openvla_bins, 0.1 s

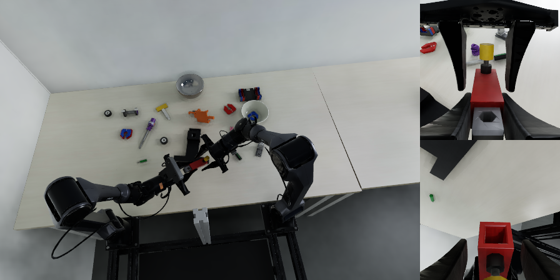R -31 88 944, -69 54 49, 52 83 -20, 48. L -72 106 921, 73 -29 62, 50 84 -20, 26. Camera 998, -1 -47 -88

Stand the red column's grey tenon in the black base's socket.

128 128 128 128 128 128 123 128 128 128 128 128 128 0
